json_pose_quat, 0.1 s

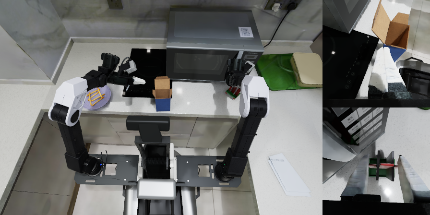R 463 -436 130, 53 -53 -66, -72 -70 -1, 46. L 372 92 219, 24 -83 -50, -96 -28 1, 0. Camera -147 -36 888, 49 3 -87, 4 -100 -2
{"right": {"position": [0.463, -0.436, 0.130], "rotation": [0.157, 0.839, -0.356, 0.380], "gripper": 0.046}, "left": {"position": [0.372, 0.092, 0.219], "rotation": [0.300, 0.695, -0.519, 0.397], "gripper": 0.000}}

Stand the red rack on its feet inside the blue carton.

{"right": {"position": [0.461, -0.436, 0.126], "rotation": [0.159, 0.843, -0.351, 0.376], "gripper": 0.010}, "left": {"rotation": [0.301, 0.695, -0.519, 0.397]}}
